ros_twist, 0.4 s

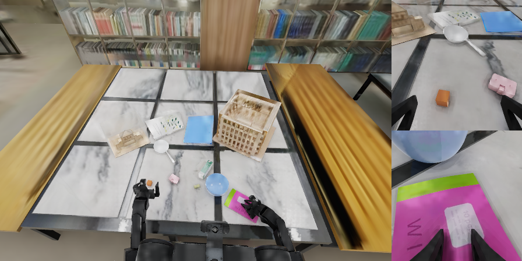R 385 -223 21, 61 60 -52, 71 -71 2, 30. L 432 357 133, 93 -1 -36, 0 -100 2, 99. Camera -107 51 1182, 68 3 -73, 5 -100 0

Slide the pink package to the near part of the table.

right_twist: {linear: {x: -0.034, y: 0.024, z: 0.007}, angular: {x: 0.00, y: 0.00, z: 0.00}}
right_gripper: {position: 0.030}
left_twist: {linear: {x: 0.000, y: 0.000, z: 0.000}, angular: {x: 0.00, y: 0.00, z: 0.00}}
left_gripper: {position: 0.099}
